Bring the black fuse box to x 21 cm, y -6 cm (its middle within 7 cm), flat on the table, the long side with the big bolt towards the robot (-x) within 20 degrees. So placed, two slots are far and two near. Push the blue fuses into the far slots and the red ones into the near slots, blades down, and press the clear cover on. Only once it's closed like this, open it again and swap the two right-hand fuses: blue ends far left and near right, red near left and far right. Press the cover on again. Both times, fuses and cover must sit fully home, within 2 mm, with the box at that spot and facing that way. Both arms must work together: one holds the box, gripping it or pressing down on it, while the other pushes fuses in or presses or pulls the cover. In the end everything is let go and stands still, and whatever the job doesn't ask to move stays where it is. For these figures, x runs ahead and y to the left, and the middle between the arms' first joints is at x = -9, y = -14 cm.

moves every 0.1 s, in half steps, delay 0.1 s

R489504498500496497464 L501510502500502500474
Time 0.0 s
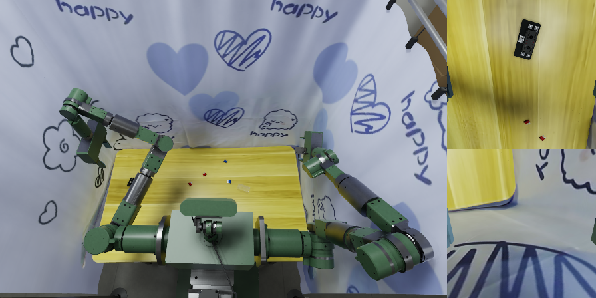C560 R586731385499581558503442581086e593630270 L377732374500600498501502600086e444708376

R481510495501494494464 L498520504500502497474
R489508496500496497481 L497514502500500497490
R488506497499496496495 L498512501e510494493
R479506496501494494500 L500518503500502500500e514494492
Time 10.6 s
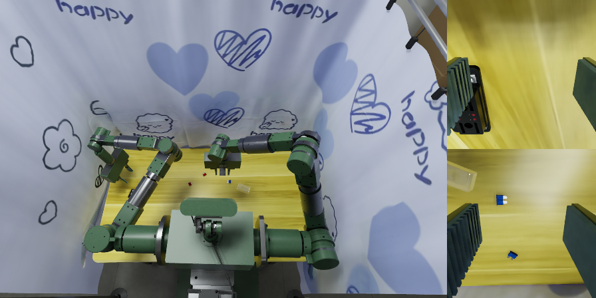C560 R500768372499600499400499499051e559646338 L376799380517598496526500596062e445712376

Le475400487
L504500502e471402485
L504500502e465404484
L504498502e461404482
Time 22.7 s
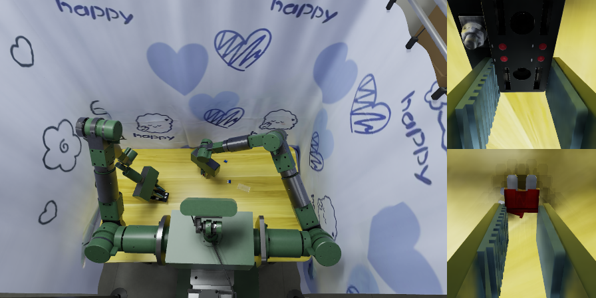C560 R475809388490599494580504440018e551692374 L424804358542591492519500598028e401654357

R518502511502490496490 L524500499
R523502513503490498490 L527500499500498500490
R523502513503490498490 L527500499
R522502516503490498490 L526500498500498500490
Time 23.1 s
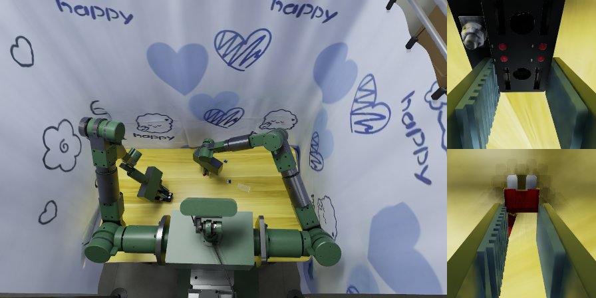C560 R479809391493600495584503447018e552692374 L429804358542591493517500599028e404654357

R523502513502490496490 L526500498
R516502508500494497490 L520500500
R513502507502494499490 L518500501500498500490
R514500509503492498490 L526500501
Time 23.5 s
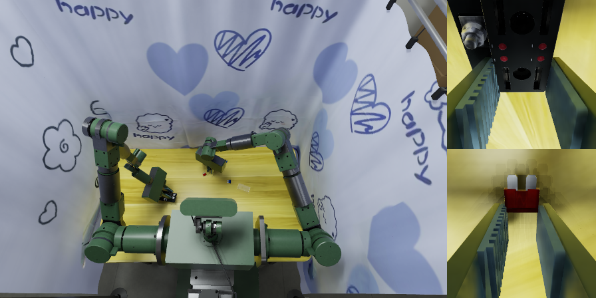C560 R484810393496600497588502453018e554692375 L435804358542591494515500599028e408654356

R516500511503492498490 L527498499500498500490e528498497
R516502511500494497490 L526498501
R516502511500494497490 L527500502500498500490
R516502511503492498490 L527500499
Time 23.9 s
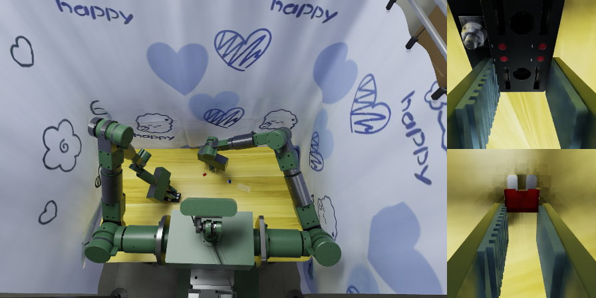C560 R487810396498600498591501458018e556692375 L441803358542590494514500599028e412654356

R514500509503494498490 L520500500500498500490
R509500506 L521500501
R505500504500498500490 L526500501500498500490
R505500504500496500490 L526500498e500500500
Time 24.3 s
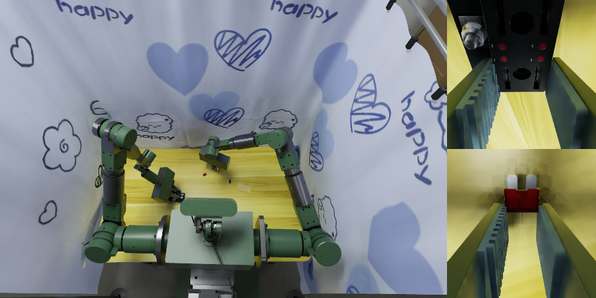C560 R489810397499600499592501461018e556691375 L445803358542591494513500599028e415654355

R505500504 L526500498501498502490e496500501
R507500502502498499490 L529500498
R508500504502496499490 L527500499500498500490
R505500504 L520500500
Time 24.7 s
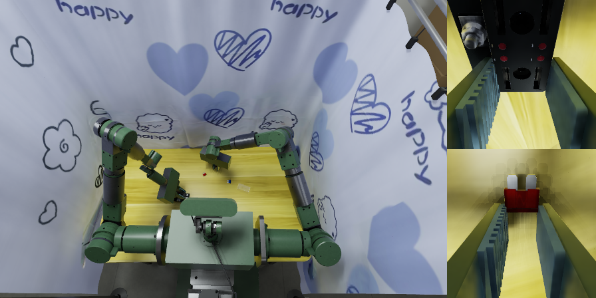C560 R491810398500600500593500463018e557691376 L451803357542591495511500599028e416654355

R501500502500492500490 L520500500500498500490
R500500500500484500490 L524500499e494502505
R500500500500482500490 L526500498500498500490e492502506
R500500500500482500490 L529498498
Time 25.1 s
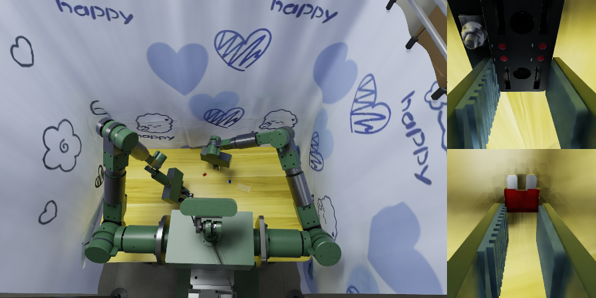C560 R491810398500600500596500472018e558692376 L456803357542591496510500600028e418654355

R500500500500482500490 L529500498500498500490
R499500498500482500490e495496496 L526500498e501504504
R499500498500486500490e491494494 L519500498e492504506
R500500503500484500490 L520500500502498499490
